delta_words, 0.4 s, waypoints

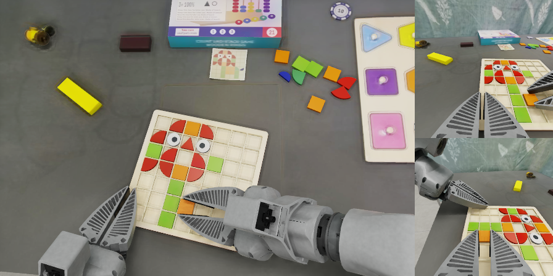R -84 598 51, -79 58 19, 23 0 97, 22. L -194 604 74, 20 58 79, 97 0 -25, 6. Camera 623, -9 96 28, 100 9 0

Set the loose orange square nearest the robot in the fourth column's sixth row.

R right 1 away 1 tipaway 0 close 5 L right 0 cw 1 close 4
